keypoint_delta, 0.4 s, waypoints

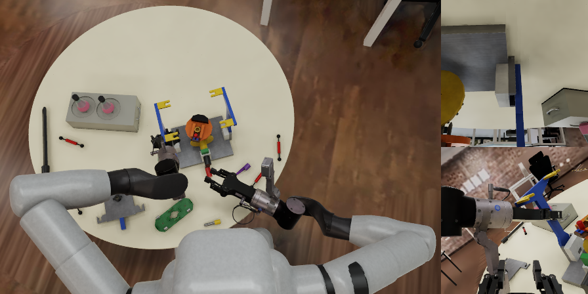R -40 984 251, -89 -4 45, 35 56 75, 36. L -202 1033 412, -20 64 74, -96 0 -26, 10. Camera 1176, -2 94 33, 100 2 0

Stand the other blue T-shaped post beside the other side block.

R500500500498499496502503503 L508502502510500503490500497
